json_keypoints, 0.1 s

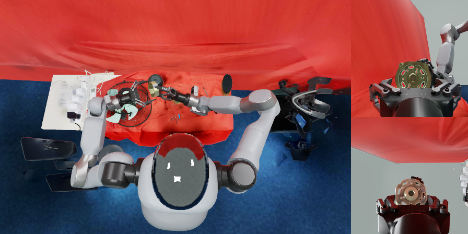R 425 143 285, 10 94 33, 3 33 -94, 77. L 427 147 285, 37 -93 5, -91 -37 -17, 102. Camera -33 10 1287, 30 1 -95, 5 -100 0
{"right": {"points": [412.3, 30.1, 244.4, 423.3, 126.3, 330.5, 426.3, 158.8, 238.7]}, "left": {"points": [383.2, 258.1, 279.8, 371.8, 124.1, 275.4, 483.1, 169.2, 295.6]}}

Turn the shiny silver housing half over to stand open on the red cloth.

{"right": {"points": [412.5, 30.6, 244.9, 424.2, 131.2, 318.2, 426.4, 154.7, 252.0]}, "left": {"points": [382.9, 258.0, 279.7, 373.3, 124.7, 275.5, 481.1, 168.5, 295.1]}}
